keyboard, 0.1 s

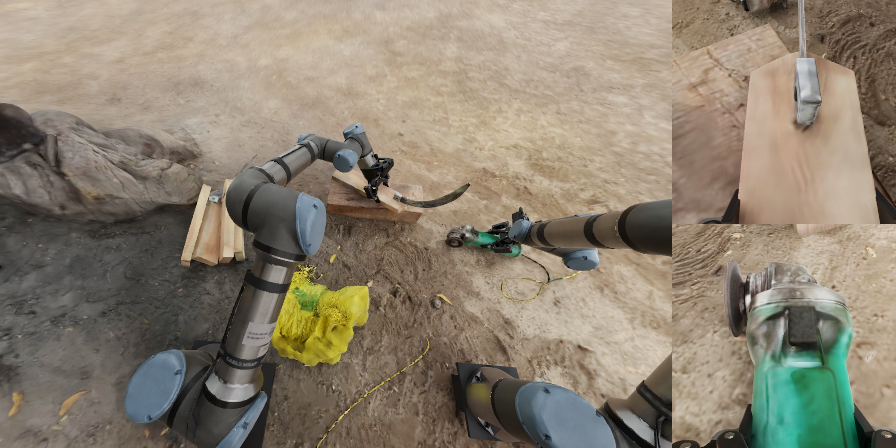R 612 853 407, -62 76 19, 38 7 92, 62. L 193 769 587, 46 83 -32, -59 2 -81, 81. Camera 900, -2 87 50, 100 2 0

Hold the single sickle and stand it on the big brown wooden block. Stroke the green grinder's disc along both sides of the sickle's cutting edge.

R> x33 L> x36
